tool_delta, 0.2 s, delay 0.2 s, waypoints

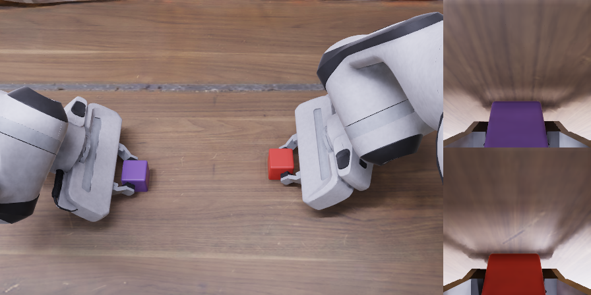R 114 774 489, -74 67 1, -1 0 -100, 41. L -160 769 465, 74 67 0, 1 0 100, 41. Camera 795, 0 83 56, 100 0 0

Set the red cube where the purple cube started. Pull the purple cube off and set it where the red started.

R500500499500500499521 L500501502499500499521
